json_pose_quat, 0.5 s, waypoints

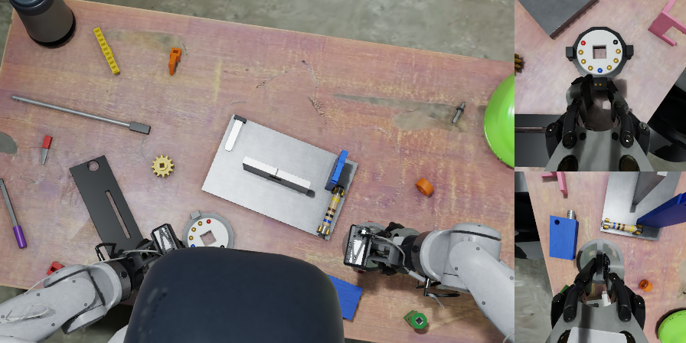R 258 -214 106, 4 51 -86, 100 -6 1, 12. L 190 146 20, 42 -57 -71, -81 -59 0, 25. Camera 181 -15 1303, 15 2 -99, 15 -99 0
{"right": {"position": [0.258, -0.214, 0.106], "rotation": [0.178, -0.702, -0.661, -0.197], "gripper": 0.012}, "left": {"position": [0.190, 0.146, 0.020], "rotation": [0.171, 0.823, -0.420, 0.341], "gripper": 0.025}}

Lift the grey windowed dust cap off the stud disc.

{"right": {"position": [0.263, -0.251, 0.083], "rotation": [0.172, -0.726, -0.637, -0.194], "gripper": 0.000}, "left": {"position": [0.185, 0.143, 0.020], "rotation": [0.152, 0.853, -0.357, 0.349], "gripper": 0.000}}
